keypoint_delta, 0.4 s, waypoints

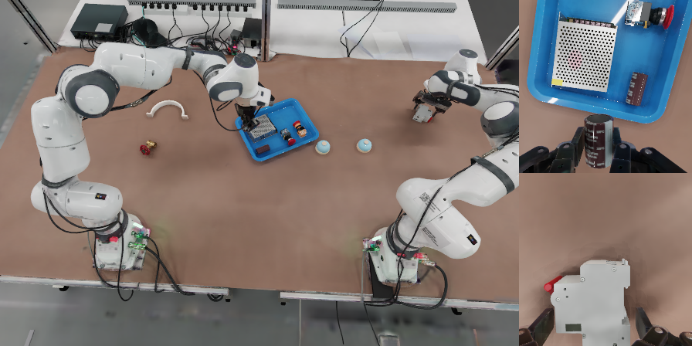R 803 1168 929, 0 100 0, -87 0 49, 83. L -47 1029 740, 0 100 0, 61 0 -79, 29. Camera 1182, 0 89 45, 100 0 0

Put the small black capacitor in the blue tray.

R499500499505499497498499502 L623552503477501522520501481
